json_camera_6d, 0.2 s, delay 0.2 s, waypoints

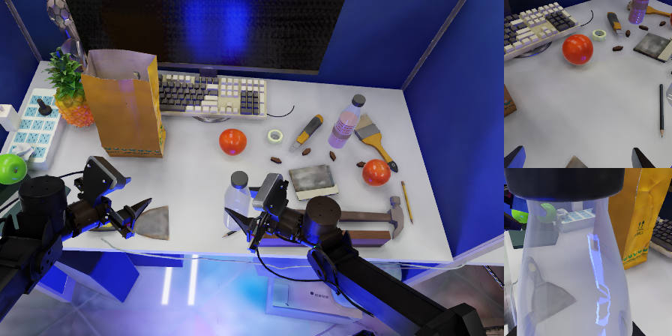R -31 69 730, -90 -35 26, 44 -74 52, 53. L -239 51 715, 59 -32 74, 74 58 -34, 67. Camera 846, 10 -51 -86
{"right": {"position": [-0.031, 0.069, 0.730], "rotation": [-0.010, -0.579, -0.815, 0.437, -0.736, 0.517], "gripper": 0.053}, "left": {"position": [-0.239, 0.051, 0.715], "rotation": [0.322, -0.748, -0.580, 0.737, 0.583, -0.342], "gripper": 0.067}}

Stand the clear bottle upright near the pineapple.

{"right": {"position": [-0.095, -0.002, 0.786], "rotation": [0.014, -0.550, -0.835, 0.450, -0.743, 0.496], "gripper": 0.012}, "left": {"position": [-0.158, -0.025, 0.713], "rotation": [0.546, -0.582, -0.602, 0.371, 0.813, -0.450], "gripper": 0.060}}
